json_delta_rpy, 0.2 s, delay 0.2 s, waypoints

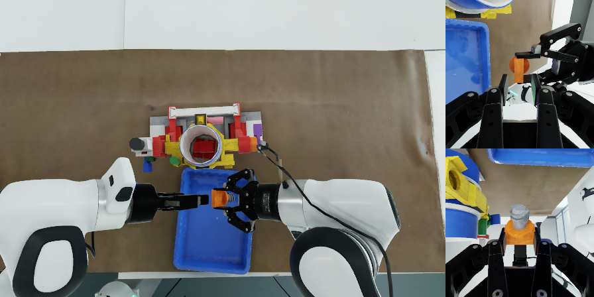R 408 12 269, 0 80 -61, -100 1 2, 40. L 408 57 298, -2 -79 -61, 1 -61 79, 33. Camera 459 2 858, 12 0 -99, -1 -100 0

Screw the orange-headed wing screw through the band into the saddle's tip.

{"right": {"position": {"x": 0.2, "y": 0.4, "z": -1.0}, "rotation": {"roll": 0.1, "pitch": -0.2, "yaw": 0.3}, "grip": 0.00}, "left": {"position": {"x": -0.6, "y": -18.4, "z": -14.8}, "rotation": {"roll": 0.6, "pitch": -0.6, "yaw": -0.3}}}
